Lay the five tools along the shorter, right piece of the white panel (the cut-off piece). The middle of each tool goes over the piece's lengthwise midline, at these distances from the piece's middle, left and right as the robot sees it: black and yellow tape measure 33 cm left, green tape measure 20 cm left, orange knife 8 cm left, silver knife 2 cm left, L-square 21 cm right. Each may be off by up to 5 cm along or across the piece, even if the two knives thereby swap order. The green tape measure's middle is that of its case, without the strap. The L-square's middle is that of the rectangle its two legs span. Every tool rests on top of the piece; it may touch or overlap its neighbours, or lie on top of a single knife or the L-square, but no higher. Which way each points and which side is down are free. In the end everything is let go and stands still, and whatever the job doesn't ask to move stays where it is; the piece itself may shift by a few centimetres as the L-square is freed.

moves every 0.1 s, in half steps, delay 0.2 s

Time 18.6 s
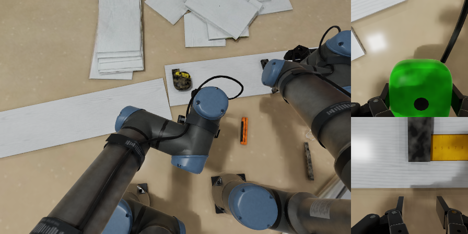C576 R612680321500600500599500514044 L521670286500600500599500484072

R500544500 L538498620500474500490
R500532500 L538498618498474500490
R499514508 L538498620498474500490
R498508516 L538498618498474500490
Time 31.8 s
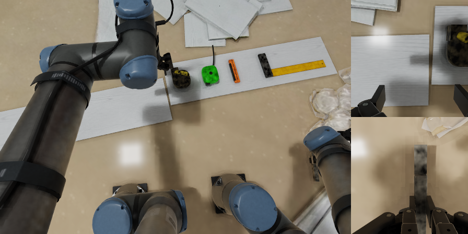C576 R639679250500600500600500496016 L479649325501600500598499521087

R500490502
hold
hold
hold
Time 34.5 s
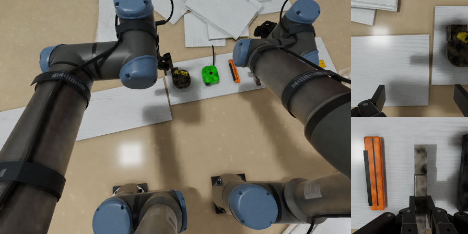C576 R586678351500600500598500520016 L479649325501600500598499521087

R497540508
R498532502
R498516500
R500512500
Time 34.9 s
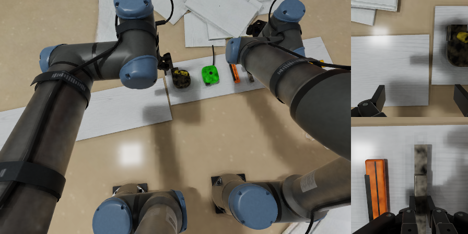C576 R584684355500600500598500520016 L479649325501600500598499521087

R500504500498500500518
R500502500500500500518
R500498500500500500518
R500498500500500500510
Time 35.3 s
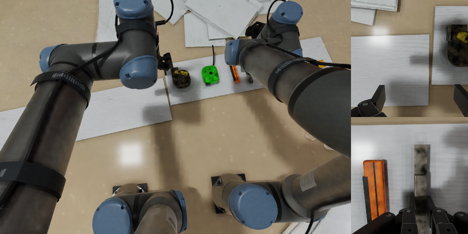C576 R583686355500600500598500520023 L479649325501600500598499521087

R500484500
R500470500
R500446500
R500432500
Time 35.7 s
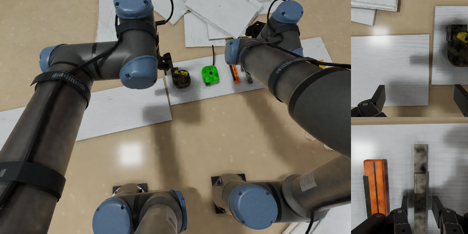C576 R583684355500600500598500520033 L479649325501600500598499521087

R500412502
R500402502
R500408502
R500420500
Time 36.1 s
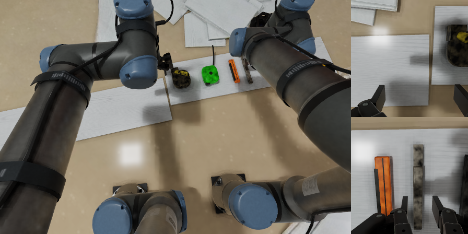C576 R583670355500600500598500520033 L479649325501600500598499521087

R500444500
R500458500
R500480500
R500490500
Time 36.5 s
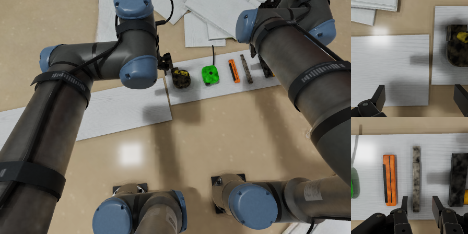C576 R583658355500600500598500520033 L479649325501600500598499521087

hold
hold
hold
hold
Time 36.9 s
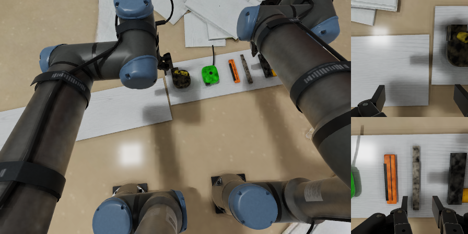C576 R583657355500600500598500520033 L479649325501600500598499521087

hold
hold
hold
hold
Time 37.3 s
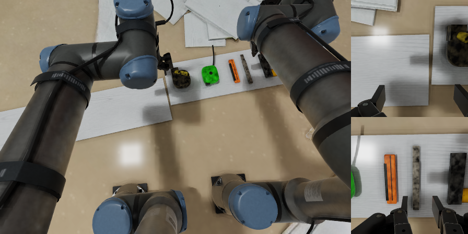C576 R583657355500600500598500520033 L479649325501600500598499521087

hold
hold
hold
hold
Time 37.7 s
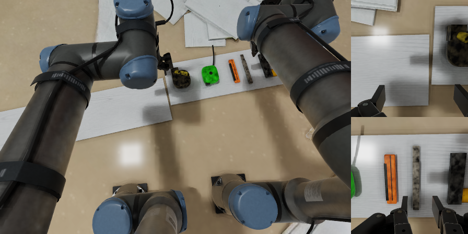C576 R583657355500600500598500520033 L479649325501600500598499521087

hold
hold
hold
hold
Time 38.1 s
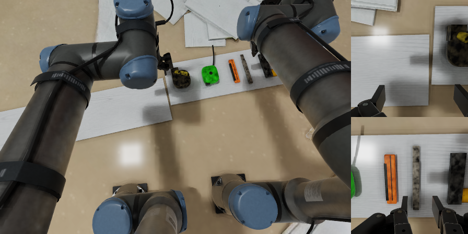C576 R583657355500600500598500520033 L479649325501600500598499521087

done
